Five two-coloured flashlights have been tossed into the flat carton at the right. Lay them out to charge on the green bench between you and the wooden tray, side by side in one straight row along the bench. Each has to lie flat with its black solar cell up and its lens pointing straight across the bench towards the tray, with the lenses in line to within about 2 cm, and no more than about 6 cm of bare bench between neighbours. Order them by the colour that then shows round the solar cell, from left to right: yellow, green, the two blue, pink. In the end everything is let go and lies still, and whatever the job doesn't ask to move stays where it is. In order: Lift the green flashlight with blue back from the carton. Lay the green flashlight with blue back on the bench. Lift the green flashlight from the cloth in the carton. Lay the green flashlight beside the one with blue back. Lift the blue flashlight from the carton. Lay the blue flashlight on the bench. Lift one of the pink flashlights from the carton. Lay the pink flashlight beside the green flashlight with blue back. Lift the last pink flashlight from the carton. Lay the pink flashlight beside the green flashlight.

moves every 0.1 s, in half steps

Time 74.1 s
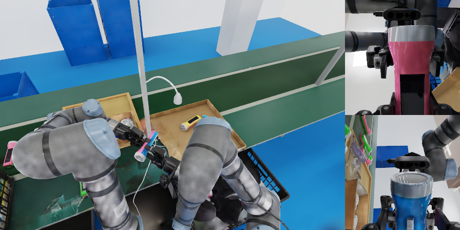C546 R470681368414491551509400496066 L475682376592519465482598507041

R521474486 L475470513
R524472485 L474466515
R524472485 L474466517
R519478487 L479474512
R511486491 L484484510
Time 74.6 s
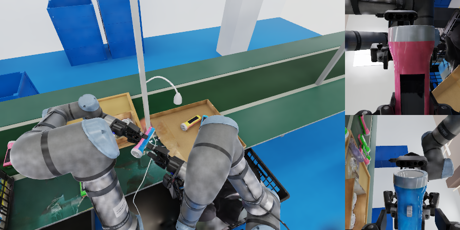C546 R473677366414491551509400496066 L472677378592519465482598508041

R506492496 L490492505
R503496497 L495498503
hold
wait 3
L497504497504502501490
L493508483515508501490
